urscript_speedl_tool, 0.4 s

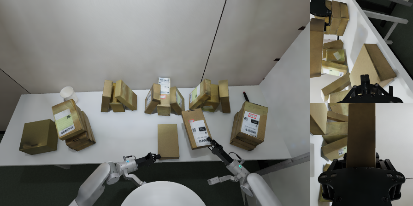R 228 860 269, -65 -7 75, 5 -100 -4, 43. L -23 942 216, 86 37 35, -24 90 -37, 0. Camera 1030, -4 87 50, 100 4 0

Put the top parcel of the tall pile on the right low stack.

speedl(in_tool([-0.080, 0.054, -0.057, 0.01, -0.19, -0.04]), a=5) # right
rq_move(255) # right
speedl(in_tool([0.000, 0.000, 0.000, 0.00, 0.00, 0.00]), a=5) # left
rq_move(255) # left
